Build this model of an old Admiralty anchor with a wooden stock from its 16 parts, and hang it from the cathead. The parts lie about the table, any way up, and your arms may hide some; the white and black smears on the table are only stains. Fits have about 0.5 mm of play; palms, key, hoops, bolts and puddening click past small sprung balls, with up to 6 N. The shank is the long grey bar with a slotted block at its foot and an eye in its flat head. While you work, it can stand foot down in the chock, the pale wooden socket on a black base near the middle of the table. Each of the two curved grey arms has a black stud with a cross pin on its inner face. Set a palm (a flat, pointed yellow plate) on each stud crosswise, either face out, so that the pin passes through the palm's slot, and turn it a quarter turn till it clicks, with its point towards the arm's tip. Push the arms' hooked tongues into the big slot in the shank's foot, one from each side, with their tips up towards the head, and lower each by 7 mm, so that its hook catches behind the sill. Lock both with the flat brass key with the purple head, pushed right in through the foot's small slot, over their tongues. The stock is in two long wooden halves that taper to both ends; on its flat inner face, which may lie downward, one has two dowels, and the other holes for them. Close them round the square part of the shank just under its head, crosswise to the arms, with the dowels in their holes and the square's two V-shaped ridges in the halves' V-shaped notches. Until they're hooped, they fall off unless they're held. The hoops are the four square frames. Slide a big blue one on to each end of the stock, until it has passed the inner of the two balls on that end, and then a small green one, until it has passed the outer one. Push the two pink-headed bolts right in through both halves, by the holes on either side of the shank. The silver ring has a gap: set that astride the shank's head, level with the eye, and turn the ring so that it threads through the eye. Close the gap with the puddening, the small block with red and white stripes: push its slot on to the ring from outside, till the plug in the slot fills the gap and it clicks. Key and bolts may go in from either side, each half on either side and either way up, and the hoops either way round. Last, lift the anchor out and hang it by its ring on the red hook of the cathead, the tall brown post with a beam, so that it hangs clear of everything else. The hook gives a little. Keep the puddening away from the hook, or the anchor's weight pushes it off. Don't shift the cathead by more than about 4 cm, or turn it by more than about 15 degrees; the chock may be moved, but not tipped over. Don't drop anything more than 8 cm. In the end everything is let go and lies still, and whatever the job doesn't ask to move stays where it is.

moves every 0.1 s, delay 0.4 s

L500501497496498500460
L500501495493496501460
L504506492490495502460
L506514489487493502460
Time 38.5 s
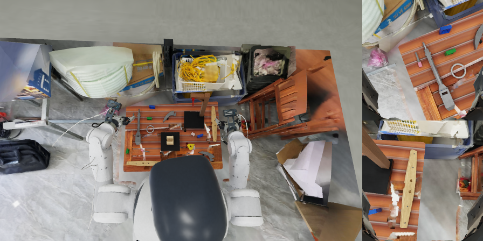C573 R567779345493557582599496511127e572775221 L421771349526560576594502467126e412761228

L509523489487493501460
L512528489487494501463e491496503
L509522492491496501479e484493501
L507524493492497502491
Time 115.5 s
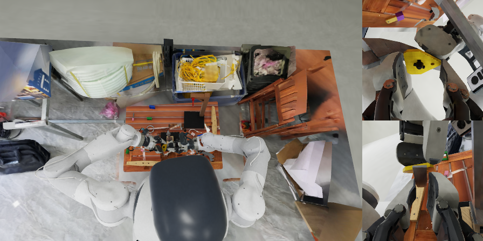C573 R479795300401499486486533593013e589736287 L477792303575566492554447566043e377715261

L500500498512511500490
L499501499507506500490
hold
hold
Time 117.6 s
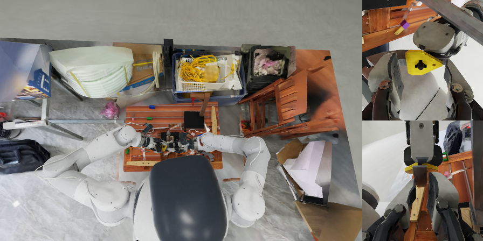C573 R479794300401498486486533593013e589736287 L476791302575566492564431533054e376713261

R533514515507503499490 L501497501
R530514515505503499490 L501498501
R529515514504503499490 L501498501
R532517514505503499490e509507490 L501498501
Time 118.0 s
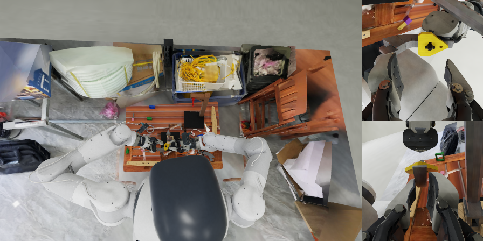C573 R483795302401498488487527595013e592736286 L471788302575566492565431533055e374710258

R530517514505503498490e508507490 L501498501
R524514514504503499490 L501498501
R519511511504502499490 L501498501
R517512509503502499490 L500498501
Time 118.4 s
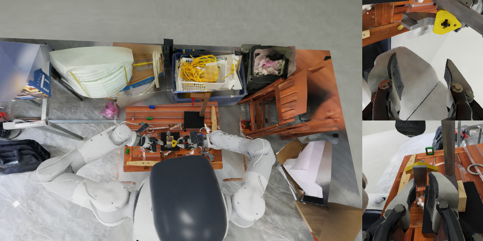C573 R495798307400498490490519598013e595736284 L471788302575566492565431533055e374710258

R514510508503502499490
R511510506502501498490
R509508504502501499490
R508507502
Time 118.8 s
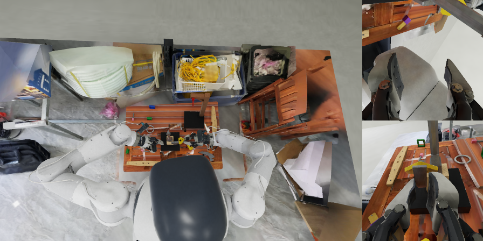C573 R504802312400499493493513599013e596738281 L472787302575566492564431533055e374710258

R504508502502501499490
R500508503504502499490
R498508502505502499490
R498507503504502499490
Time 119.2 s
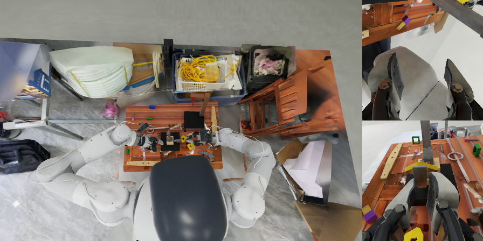C573 R508804315400499495495509599013e596739281 L472787303575566492564431533055e374710258

R499506501
R501504500
R502504500
R502504500
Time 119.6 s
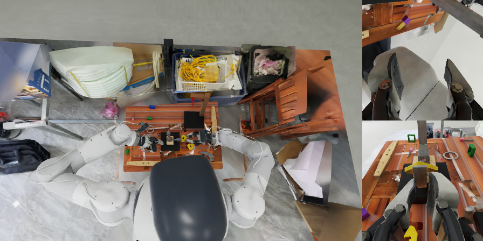C573 R507805317400500498498503600013e595740281 L472787303575566492564431533055e374710258

R501503500
R501503499
R501503499
R501503499
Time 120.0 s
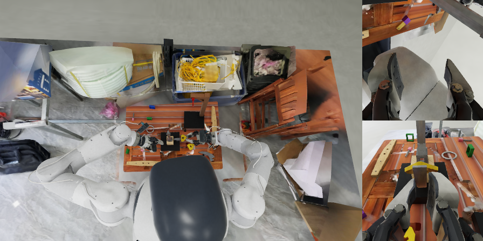C573 R507806317400500498498502600013e595740281 L472787303575566492564431533055e374710258

R501503499
R501502499
R501502499
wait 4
R499502500
R496503500
R495502500
R497501500
hold
hold
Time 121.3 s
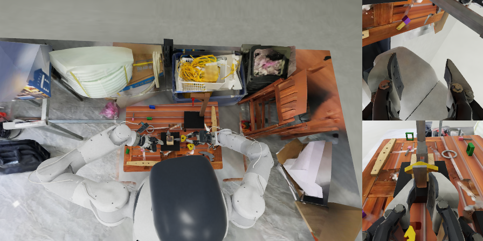C573 R507807317400501498498503600013e594741281 L472787303575566492564431533055e374710258

hold
R499499501
R498499501
hold
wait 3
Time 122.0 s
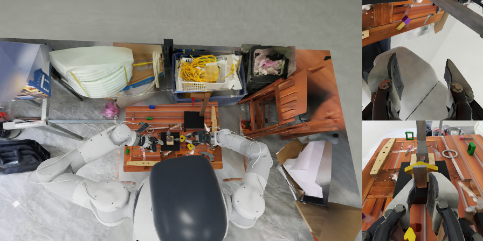C573 R506808317400501498498503600013e594741281 L472787303575566492564431533055e374710258

hold
R500499500
R498499500
R497499500
R496499500
R495499500
R495499500
R495499500
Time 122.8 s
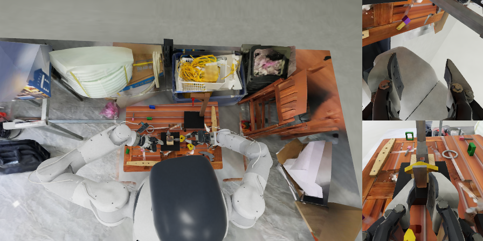C573 R505807317400501498498503600013e593741281 L472787303575566492564431533055e374710258

R496500500
R496500499
R496500499
R495500499
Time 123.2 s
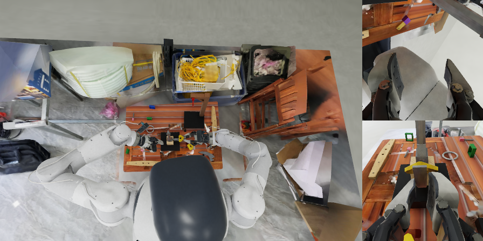C573 R503807317400501498498503600013e593741281 L472787303575566492564431533055e374710258

R496500499
R497500499
hold
hold
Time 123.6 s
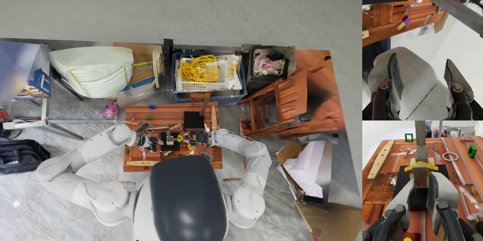C573 R501807317400501498498502600013e592742282 L472787303575566492564431533055e374710258

hold
hold
R499502500
R499504500
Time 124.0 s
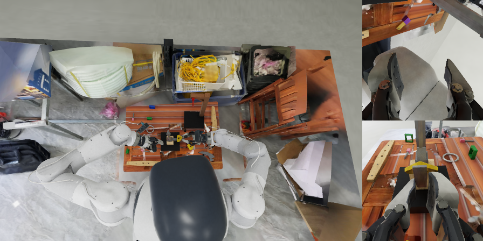C573 R500807317400501498498502600013e592742282 L472787303575566492564431533055e374710258

R499505500
R499505499
R499505499
R499505499
R499504499
R499503499
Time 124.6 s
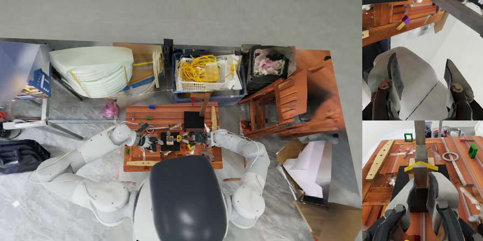C573 R500808317400501499499503600013e591743282 L472787303575566492564431533055e374710258

R499503499
R499503499
R499503499
R499503499
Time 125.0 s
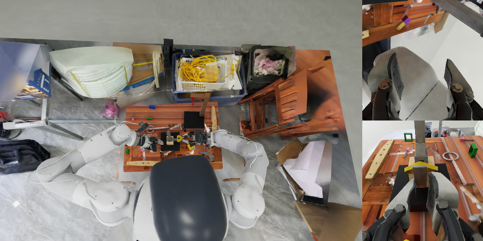C573 R501809317400500499499503600013e590744281 L472787303575566492564431533055e374710258

R499503499
R499503499
R499503499
R499503499
R499503499500500500517
R499503499500500500517
R499503499500500500513
R502502501
R502501501
R502501501
R502501501
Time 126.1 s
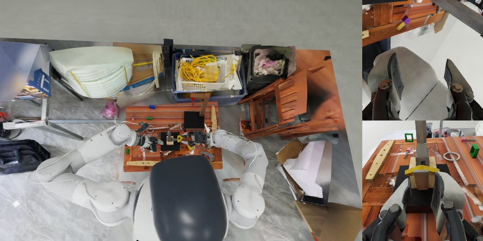C573 R500809317400499499499503600027e589744281 L472787303575566492564431533055e374710258

R516501501
R529501501
R534502502505497496500
R530501502509493493500
R523499502512491492500
R519500500514491492500e511486502
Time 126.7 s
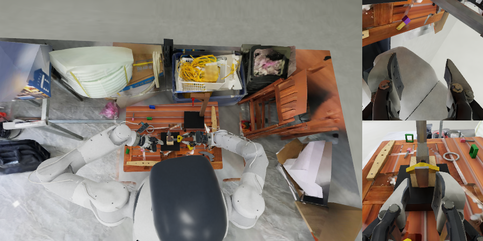C573 R503809316400499499499503600028e590744281 L472787303575566492564431533055e374710258

R517498496514490492500e514484501
R517496496514490492500
R516496495514490492500
R517497492514490491500
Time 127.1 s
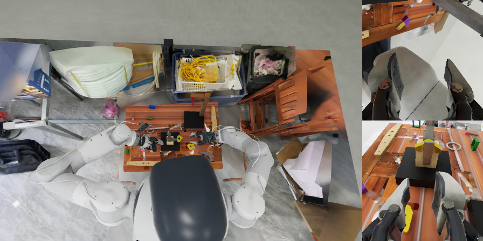C573 R514810316401509488487490599028e595739282 L472787303575566492564431533055e374710258

R517497490514490491500
R517496490514490492500
R517496488513489492500
R517496488513489492500
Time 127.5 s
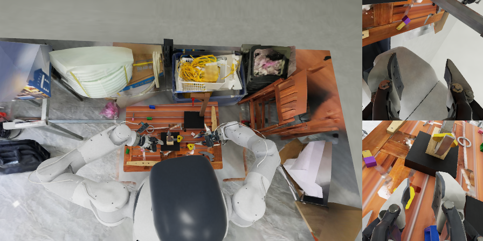C573 R521810313406525477471473592028e600732282 L472787303575566492564431533055e374710258

R516496487514490492500
R516497486514490492500
R515496485513489492500
R515497486513490492500e517484486
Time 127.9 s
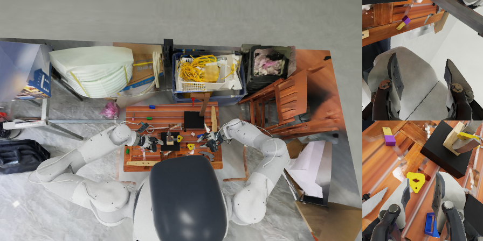C573 R527809308414542470453461579028e606722282 L472787303575566492564431533055e374710258

R515497485514490492500e518485484
R513496485514490492500
R512496485513489492500
R513498484513490492500
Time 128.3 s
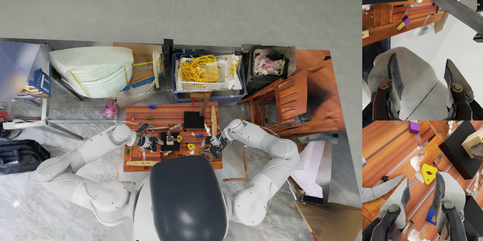C573 R534809302426559467436454561028e612714278 L472787303575566492564431533055e374710258

R513499485514490492500
R512499484513489492500
R511499485513489492500
R510500486513490492500
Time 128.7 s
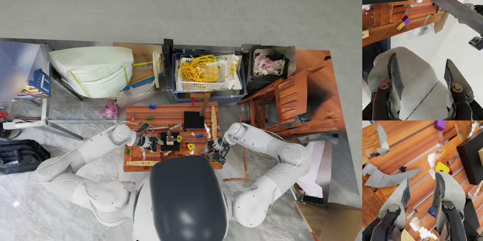C573 R540809296439574471422452541028e618708272 L472787303575566492564431533055e374710258

R509501486513490493500
R509502486513490493500e508499485
R508503487513490492500
R506504488513490492500
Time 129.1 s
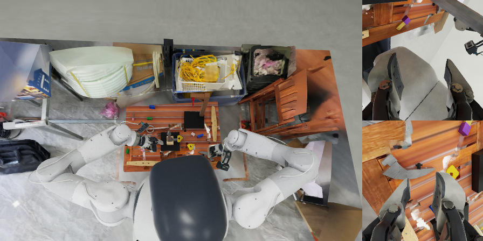C573 R545810291454586479411457518028e622703267 L472787303575566492564431533055e374710258

R505505489513489492500
R505506489513489492500
R504507491513489492500
R503508492512490492500
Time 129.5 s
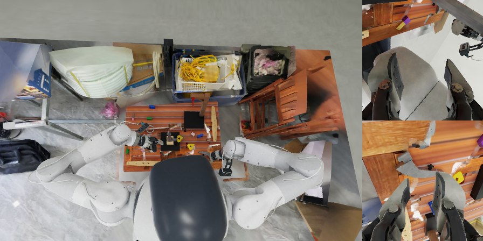C573 R549811287466593489406466499028e624702262 L472787303575566492564431533055e374710258

R502506492506494495500
R500506493504495497500
R501507498507494496500
R501508496507493495500e485498522
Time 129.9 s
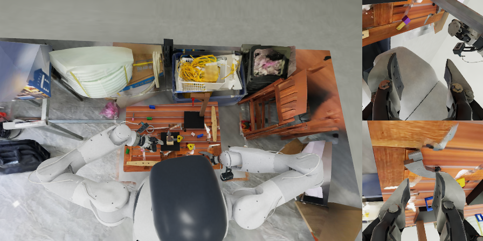C573 R552814285480598507404482477028e624702263 L472787303575566492564431533055e374710258

R501505495504496496500e485494521
R502505497504496496500
R501506500506495496500
R500506498504495497500
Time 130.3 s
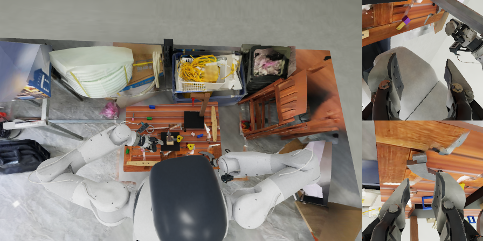C573 R552816284485598516406491467028e621703267 L472787303575566492564431533055e374710258

R500503497502498499500e490498511
Re493496508
hold
hold
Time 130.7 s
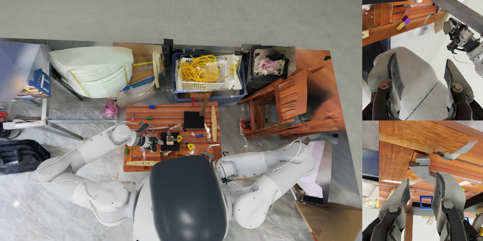C573 R553818284490597522408499461028e617703274 L472787303575566492564431533055e374710258

hold
R499510502500499499513
R498518505500499499513
R499519505500500499508
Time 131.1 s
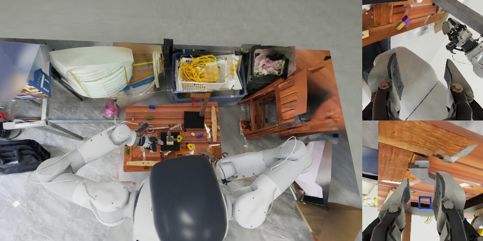C573 R553819283490597524408500460028e615703276 L472787303575566492564431533055e374710258

R499511503e490504510
R499510502e489501510
R500511503
R501511502
